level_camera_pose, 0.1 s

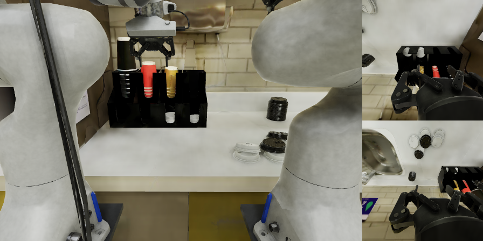R 288 -56 673, -1 87 50, -100 0 -1, 88. L -96 82 807, 0 92 39, -100 0 1, 88. Camera 340, 0 34 94, 100 0 0
R572486418499587550400500499088 L476520452500592539400500501088

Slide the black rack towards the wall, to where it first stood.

L476520450501592540400500501088
